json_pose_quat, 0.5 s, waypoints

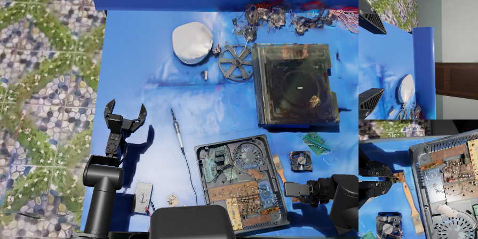R 249 -437 97, 0 1 -100, 100 -2 0, 10. L 595 226 170, 96 -13 -24, -14 -99 -2, 108. Camera 72 9 1351, 35 2 -94, 2 -100 -1
{"right": {"position": [0.249, -0.437, 0.097], "rotation": [0.003, -0.713, -0.701, -0.002], "gripper": 0.010}, "left": {"position": [0.595, 0.226, 0.170], "rotation": [0.034, 0.786, -0.063, 0.614], "gripper": 0.108}}

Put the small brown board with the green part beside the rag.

{"right": {"position": [0.227, -0.488, 0.064], "rotation": [0.004, -0.716, -0.698, -0.001], "gripper": 0.000}}
